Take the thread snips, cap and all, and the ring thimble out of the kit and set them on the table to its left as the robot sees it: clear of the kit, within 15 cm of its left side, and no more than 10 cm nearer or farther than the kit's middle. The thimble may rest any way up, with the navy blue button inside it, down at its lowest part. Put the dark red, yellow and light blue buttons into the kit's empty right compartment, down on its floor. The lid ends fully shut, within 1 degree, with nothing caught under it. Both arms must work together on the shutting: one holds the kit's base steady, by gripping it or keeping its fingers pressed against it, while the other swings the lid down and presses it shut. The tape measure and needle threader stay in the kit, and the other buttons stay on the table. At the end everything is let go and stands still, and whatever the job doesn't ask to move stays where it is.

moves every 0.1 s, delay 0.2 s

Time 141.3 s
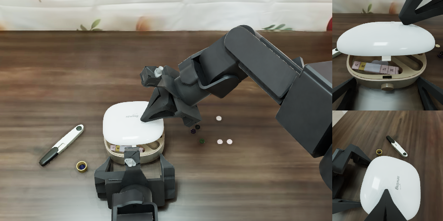C558 R488670351425563480474500597000e566609311 L484688341493540591600501507096e426663264

R496509492e498500501
R496510490e499501500
R498508490
R497506491
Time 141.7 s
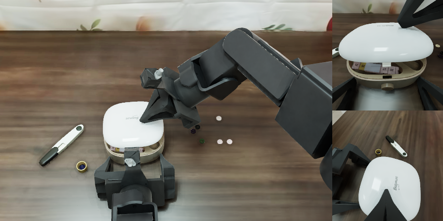C558 R487671351425563481474499597000e565609311 L484688341493540591600501507096e426663264

R497506491
R498506491
R498506491
R497506492
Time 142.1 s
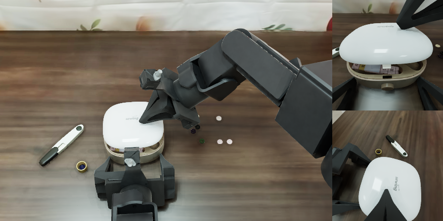C558 R487671351425563481474499597000e565608312 L484688341493540591600501507096e426663264

R498506492
R499506493
R499505494
R500505494
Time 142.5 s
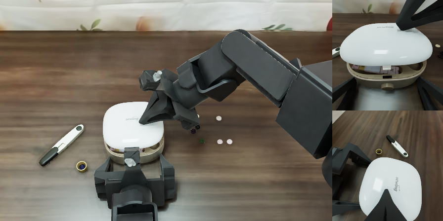C558 R487671351425563481474498596000e565608311 L484688341493540591600501507096e426663264

R500505494
R500504495
R500503497
R500503498
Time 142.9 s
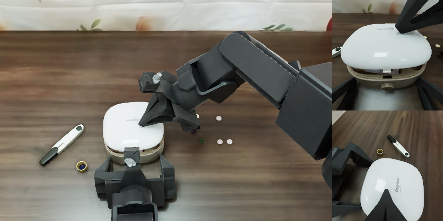C558 R487672350425563480473499596000e566608311 L484688341493540591600501507096e426663264

R500502498
R500503498
R500502498
R500502498
R501502499
R500502499
R500502499
R501502499
R501502499
R501505498
R501507497
R501509496
R501511496
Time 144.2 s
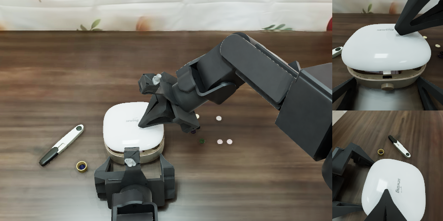C558 R487672349425563480473499596000e566609311 L484688341493540591600501507096e426663264

R501509498
R502506501
R502505502
R502507502
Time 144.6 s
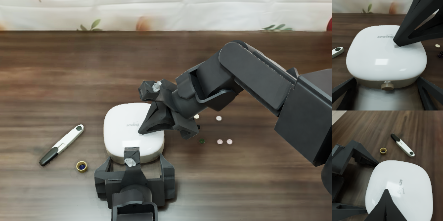C558 R487675348425562479473500596000e566610311 L484688341493540591600501507096e426663264

R502507502
R502507502
R502506502
R501506502
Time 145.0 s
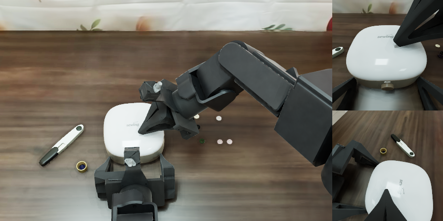C558 R487675348424562479472499596000e566610311 L484688341493540591600501507096e426663264

R501506502
R501506502
R501506502
R501506501
R501506501
R501506502
R502506502
R501506502
R501506502
R501504503
R500501504
R500497504
R499493504
R503481511 L500500500500500500514
R507472516 L500500500500500500505
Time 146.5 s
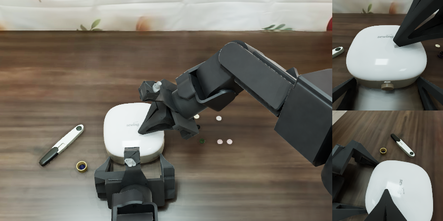C558 R487675347425562479473500596000e566610311 L484688341493540591600501507096e426663264

R506471521503502500500
R506467527504503501500 L500497492
R506468525503503502500 L501494485
R507470526504504501500 L504491483
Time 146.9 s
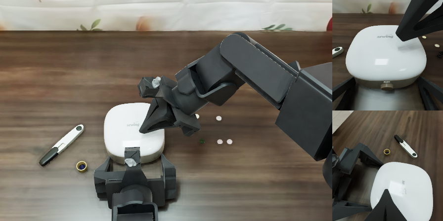C558 R488671346427564475469503595000e566608311 L484688341493541591600501507099e426663264

R505473524504504501500 L503495485
R503479520503503502500e499480505 L500498486
R503483518503504502500e499482505 L499498488e499505488
R505486518504503499500 L501497488e500506486
